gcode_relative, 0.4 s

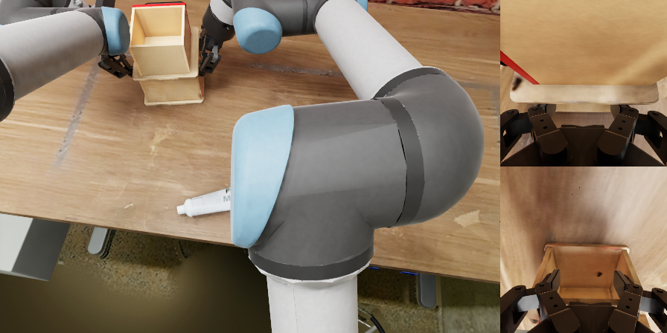R 701 203 76, -9 45 -89, -98 -20 0, 68. L 673 344 76, 11 -53 -84, -98 -20 0, 68. Camera 143 -2 745, 41 7 -91, 15 -99 -1

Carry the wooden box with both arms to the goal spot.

T1 G91 G1 X-0.2 Y-0.2 Z16.9 A0.0 B0.0 C0.0 S68.0
T2 G91 G1 X-0.2 Y0.1 Z17.3 A0.0 B0.0 C0.0 S68.2
